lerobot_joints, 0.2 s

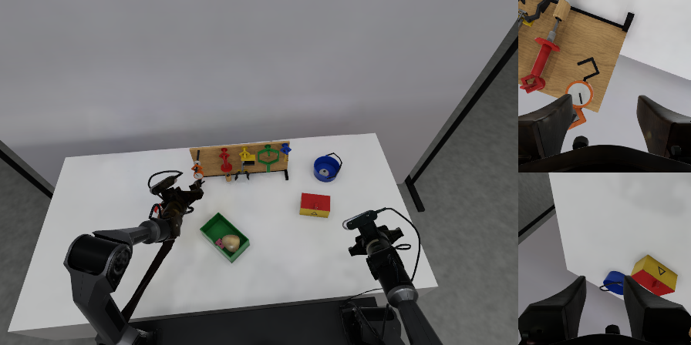R joints -9 55 -22 -28 28 -3, 223 -364 215, 59 -27 -76, -16 89 -44, 39. L joints -21 109 -46 -23 -32 -8, 455 186 177, 87 -12 -48, -6 94 -34, 63. Camera -89 -33 1042, 56 -3 -83, -8 -100 -2
{"right_j1.pos": -9.2, "right_j2.pos": 55.0, "right_j3.pos": -21.7, "right_j4.pos": -27.6, "right_j5.pos": 28.2, "right_j6.pos": -2.7, "right_grip.pos": 39, "left_j1.pos": -21.2, "left_j2.pos": 109.5, "left_j3.pos": -45.5, "left_j4.pos": -22.7, "left_j5.pos": -32.4, "left_j6.pos": -7.8, "left_grip.pos": 64}

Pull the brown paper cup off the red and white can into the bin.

{"right_j1.pos": -9.2, "right_j2.pos": 55.0, "right_j3.pos": -21.7, "right_j4.pos": -27.6, "right_j5.pos": 28.2, "right_j6.pos": -2.7, "right_grip.pos": 40, "left_j1.pos": -12.1, "left_j2.pos": 107.8, "left_j3.pos": -51.6, "left_j4.pos": -9.9, "left_j5.pos": -5.4, "left_j6.pos": -29.3, "left_grip.pos": 76}
